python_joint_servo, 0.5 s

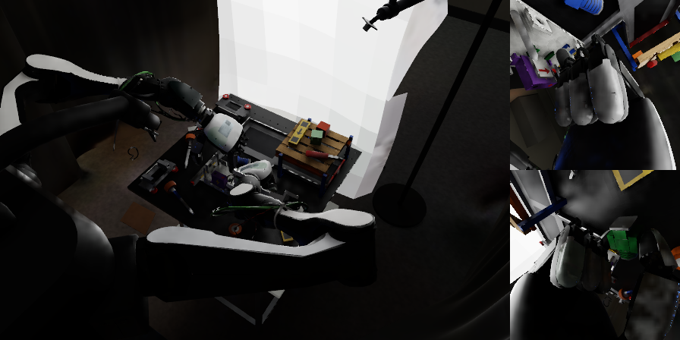R joints -34 -57 33 -101 -38 26, 348 -113 36, -12 23 -97, -91 -41 1, 34, tips 36 100 70, 38 41 76, 23 74 6, 39 72 -7, 54 70 -19. L joints 20 -71 76 -65 37 146, 402 51 48, -58 -9 -81, 29 -95 -9, 80, tips 31 -126 77, 34 -21 81, 19 -74 13, 34 -73 -1, 49 -73 -14. Camera -164 -429 899, 55 34 -77, 53 -85 0
right.servo_j([-0.589, -0.991, 0.573, -1.754, -0.661, 0.448])
right.gripper.move(0.034)
right.move_thumb(0.036, 0.100, 0.070)
right.move_index(0.038, 0.041, 0.076)
right.move_middle(0.023, 0.074, 0.006)
right.move_ring(0.039, 0.072, -0.007)
right.move_little(0.054, 0.070, -0.019)
left.servo_j([0.341, -1.247, 1.324, -1.139, 0.649, 2.552])
left.gripper.move(0.080)
left.move_thumb(0.031, -0.126, 0.077)
left.move_index(0.034, -0.021, 0.081)
left.move_middle(0.019, -0.074, 0.013)
left.move_ring(0.034, -0.073, -0.001)
left.move_little(0.049, -0.073, -0.014)

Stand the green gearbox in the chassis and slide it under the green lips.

right.servo_j([-0.560, -0.951, 0.557, -1.755, -0.586, 0.409])
right.gripper.move(0.000)
left.servo_j([0.309, -1.213, 1.308, -1.106, 0.679, 2.514])
left.gripper.move(0.085)
left.move_index(0.034, -0.022, 0.081)
